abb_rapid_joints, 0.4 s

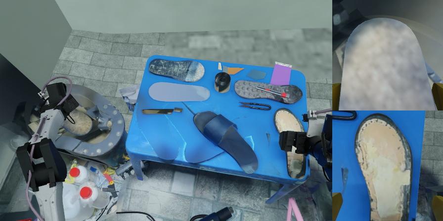R joints -11 97 59 -21 -3 -7, 403 -379 255, 53 -5 -85, -6 -100 1, 93. L joints 16 169 138 -27 -23 -23, 594 549 73, 35 52 -78, 73 -67 -11, 89. Camera 151 -8 1030, 41 8 -91, 3 -100 -7
T_ROB_R: MoveAbsJ [-11.4,96.7,59.5,-21.1,-2.9,-6.9], vmax, fine, tool0;
T_ROB_R: g_MoveTo 93.0;
T_ROB_L: MoveAbsJ [15.9,169.5,137.7,-26.9,-23.3,-22.7], vmax, fine, tool0;
T_ROB_L: g_MoveTo 88.7;

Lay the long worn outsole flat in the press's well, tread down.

T_ROB_R: g_MoveTo 94.0;
T_ROB_L: MoveAbsJ [15.0,174.9,138.1,-24.9,-20.4,-33.6], vmax, fine, tool0;
T_ROB_L: g_MoveTo 82.5;
